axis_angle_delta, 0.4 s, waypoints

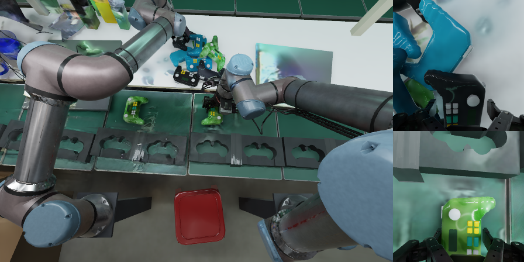R 441 -88 28, -3 16 -99, 5 99 16, 72. L 854 81 47, 6 -37 -93, 45 84 -30, 87. Camera 85 0 757, 33 0 -94, 0 -100 0

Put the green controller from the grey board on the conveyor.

right position: -0.1 0.0 -0.2; rotation: 0.62 -0.11 -0.77 0.3; gripper: 8.8
left position: -0.1 -0.2 -0.1; rotation: -0.55 -0.61 -0.57 0.4; gripper: 4.7
